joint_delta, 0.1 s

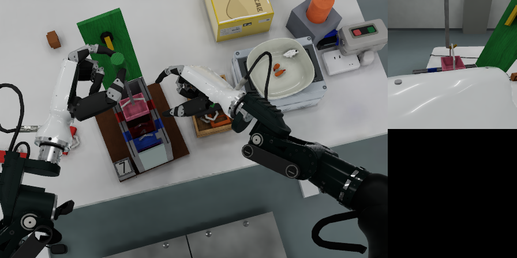R joints 47 -14 24 59 -63 -8 4, 503 -40 201, 3 98 -18, 100 -3 0, 62, tips -27 113 162, -28 192 176, -33 125 126, -53 131 115, -72 137 105. L joints -46 25 -47 -101 56 24 28, 495 18 415, 21 -97 12, 98 21 5, 20, tips 29 121 194, 31 179 204, 39 130 153, 60 135 147, 81 139 140. Camera 155 -14 1118, 28 -7 -96, -25 -97 0

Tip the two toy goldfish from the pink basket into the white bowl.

R498496501503501502502505t500501500i500500500 L488491498545489477477480t500499500i500500500
